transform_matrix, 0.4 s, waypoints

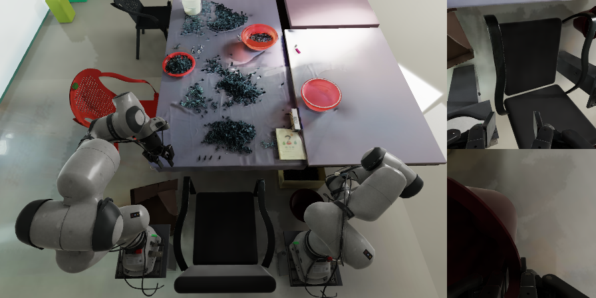R 233 -595 201, -14 36 -92, -53 -81 -24, 16. L 282 265 771, -38 -35 -86, 0 -93 37, 52. Camera -169 -19 1756, 48 3 -88, 4 -100 -1
right matrix: 0.834 -0.533 -0.140 0.233 -0.459 -0.812 0.360 -0.595 -0.306 -0.236 -0.922 0.201; gripper: 0.016
left matrix: 0.923 0.003 -0.384 0.282 -0.141 -0.927 -0.346 0.265 -0.357 0.374 -0.856 0.771; gripper: 0.052

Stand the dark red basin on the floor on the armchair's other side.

right matrix: 0.842 -0.522 -0.138 0.226 -0.446 -0.816 0.366 -0.591 -0.304 -0.247 -0.920 0.187; gripper: 0.000
left matrix: 0.923 0.001 -0.384 0.283 -0.144 -0.925 -0.351 0.266 -0.356 0.379 -0.854 0.771
